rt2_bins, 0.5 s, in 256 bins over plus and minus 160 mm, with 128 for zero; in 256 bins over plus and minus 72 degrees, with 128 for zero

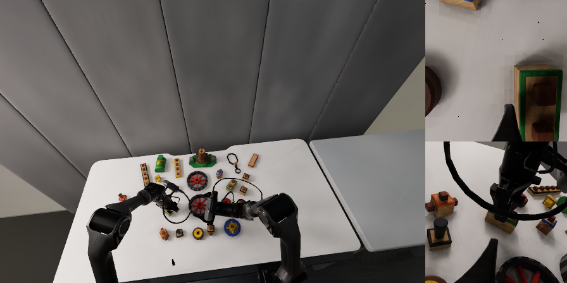R 306 4 126, 35 88 -33, 92 -26 28, 77. L 351 150 42, 11 -7 -99, -59 -81 0, 45. Camera -75 -47 1007, 65 -4 -76, -9 -100 -3

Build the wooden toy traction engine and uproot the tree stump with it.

0 128 128 128 128 128 128 58 131 141 151 127 124 131 119
